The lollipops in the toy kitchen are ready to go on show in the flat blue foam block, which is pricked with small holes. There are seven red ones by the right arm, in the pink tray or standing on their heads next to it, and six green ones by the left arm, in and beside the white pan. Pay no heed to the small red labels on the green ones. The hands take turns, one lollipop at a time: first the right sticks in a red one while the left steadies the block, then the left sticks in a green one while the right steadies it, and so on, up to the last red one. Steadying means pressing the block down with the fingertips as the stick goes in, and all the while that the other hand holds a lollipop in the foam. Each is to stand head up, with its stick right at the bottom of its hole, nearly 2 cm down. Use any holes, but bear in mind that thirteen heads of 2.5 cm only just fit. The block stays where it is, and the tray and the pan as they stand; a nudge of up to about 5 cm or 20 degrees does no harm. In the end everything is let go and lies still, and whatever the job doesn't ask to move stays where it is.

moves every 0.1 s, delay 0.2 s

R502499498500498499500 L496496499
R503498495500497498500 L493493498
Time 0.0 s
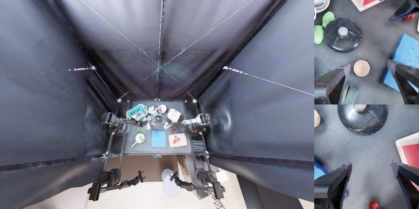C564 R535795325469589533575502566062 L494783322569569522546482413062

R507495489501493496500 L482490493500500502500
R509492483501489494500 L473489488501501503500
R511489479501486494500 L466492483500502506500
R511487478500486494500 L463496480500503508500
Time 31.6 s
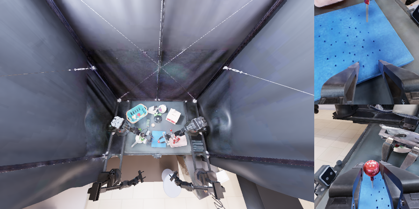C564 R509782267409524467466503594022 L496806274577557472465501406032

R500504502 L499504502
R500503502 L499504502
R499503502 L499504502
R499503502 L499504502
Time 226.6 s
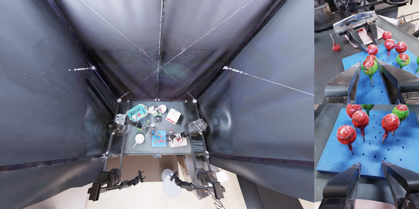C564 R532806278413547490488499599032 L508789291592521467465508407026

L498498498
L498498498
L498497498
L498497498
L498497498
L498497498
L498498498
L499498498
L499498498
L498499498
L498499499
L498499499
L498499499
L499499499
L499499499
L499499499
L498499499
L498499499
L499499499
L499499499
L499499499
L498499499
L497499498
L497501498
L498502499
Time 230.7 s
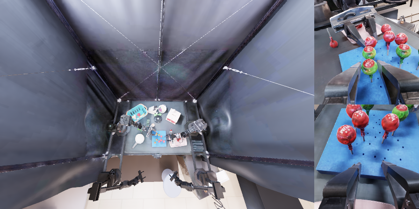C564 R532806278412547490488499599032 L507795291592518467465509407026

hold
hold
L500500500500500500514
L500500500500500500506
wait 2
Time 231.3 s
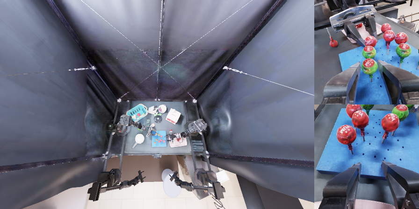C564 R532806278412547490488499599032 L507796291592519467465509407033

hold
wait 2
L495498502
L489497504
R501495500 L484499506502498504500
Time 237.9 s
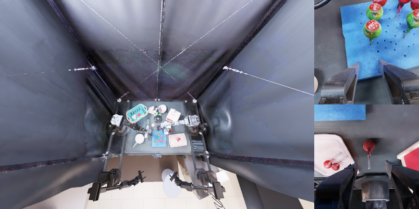C564 R548794305544590499500501600035 L497806294580558487483501401032

R511523498 L499503500
R511524499 L499503500
R509519498 L499503500
R508517499 L499503500
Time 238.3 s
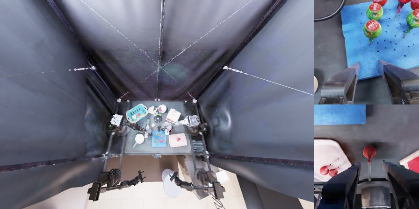C564 R552802305543590500500500600034 L497806294580558487483501401032

R507515499 L499503500
R507515498 L499503500
R506513498 L499503500
R505511498 L499503500
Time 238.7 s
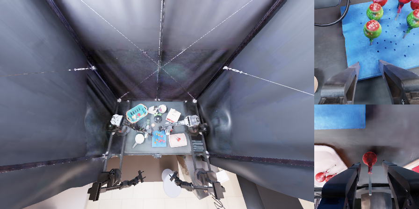C564 R554807305543590500500500600034 L497806294580558487483501401032

R504507499 L499503500
R505507499 L499503500
R505509499 L499503500
R504508498 L499503500
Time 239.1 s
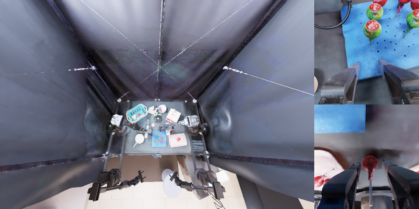C564 R555809305543590500500500600034 L497806294580558487483501401032

R503507498 L499503500
R503505498 L499503500
R502503499 L499503500
R502502499 L499503500
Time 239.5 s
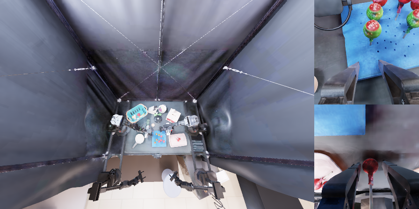C564 R555811305543590500500500600034 L497806294580558487483501401032

R502502499 L499503500
R502502499 L499503500
R502502499 L499503500
R502502499 L499503500
R502502499 L499503500
R502502499 L499503500
R501502499 L499503500
L499503500
L499503500
L499503500
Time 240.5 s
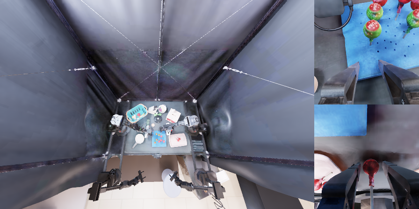C564 R556811304544590500500500600034 L497806294580558487483501401032

L499503500
R500500500500500500475 L499503500
R500500500500500500475 L499503500
R500500500500500500486 L499503500
R500500500500500500487 L499503500
R500500500500500500487 L499503500
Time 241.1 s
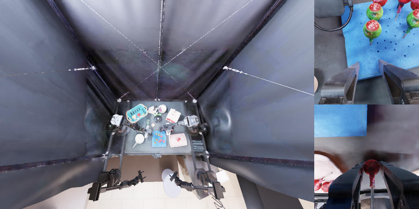C564 R556811304544590500500500600023 L497806294580558487483501401032

R500499500 L499503500
R500497500 L499503500
R500489499499501502490 L499503500
R499480499498502504490 L499503500
R497476499496504511490 L499503500
R495476500494507517490 L499503500
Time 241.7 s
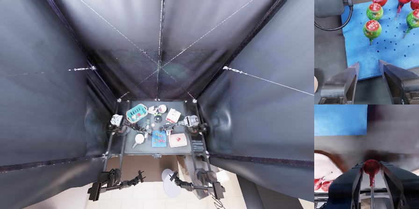C564 R556810304543590499500501600023 L497806294580558487483501401032

R493479501492509521490 L499503500
R493481502492510522490 L499503500
R493482501493510522490 L499503500
R493483500494510522490 L499503500
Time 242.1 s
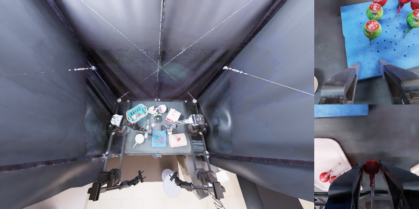C564 R555803303520597487508511599023 L497806294580558487483501401032

R493484501494510522490 L499503500
R493485501494510522490 L499503500
R493485502495510522490 L499503500
R492486501496511522490 L499503500
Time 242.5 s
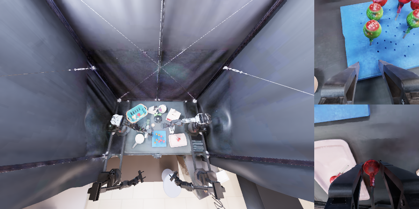C564 R553798302494598479515521596023 L497806294580558487483501401032

R492487501497511522490 L499503500
R492488502497511522490 L499503500
R492489502498511522490 L499503500
R492490503498511522490 L499503500
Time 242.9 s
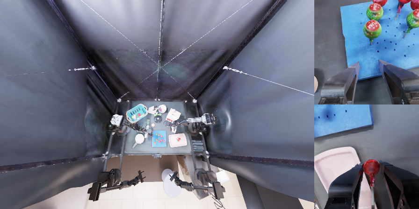C564 R552795301470593477519529594023 L497806294580558487483501401032

R491491503499511522490 L499503500
R491493502500511522490 L499503500
R491496500502512521490 L499503500
R491500500503512521490 L499503500
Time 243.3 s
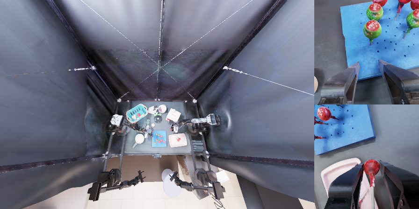C564 R549792302445581482523536590023 L497806294580558487483501401032

R490506499508512518490 L499503500
R490512501511512516490 L499503500
R492521502516512509490 L499503500
R493525502520510505490 L499503500
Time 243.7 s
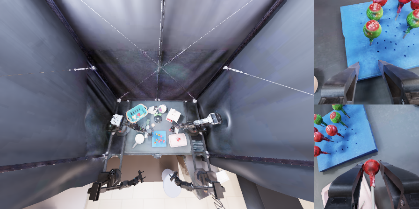C564 R546794302426567496527535590023 L497806294580558487483501401032

R495526503521508502490 L499503500
R496523504520507500490 L499503500
R495516503516505500490 L499503500
R494512501511503501490 L499503500
